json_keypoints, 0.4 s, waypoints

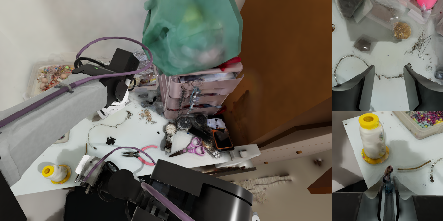R 226 160 23, 44 88 -17, 89 -45 0, 12. L 418 76 64, 48 33 -81, 54 -84 -2, 47. Camera 122 -27 564, 46 -14 -88, -16 -98 8
{"right": {"points": [172.6, 54.9, 43.3, 211.6, 167.6, 23.0, 240.0, 153.3, 23.0]}, "left": {"points": [360.4, 36.1, 161.2, 436.6, 47.4, 63.3, 400.2, 103.7, 64.4]}}

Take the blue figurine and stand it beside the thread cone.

{"right": {"points": [174.2, 60.4, 41.8, 220.7, 170.2, 24.7, 238.4, 160.9, 24.7]}, "left": {"points": [369.5, 28.1, 140.7, 457.5, 39.9, 53.2, 423.8, 98.8, 53.5]}}
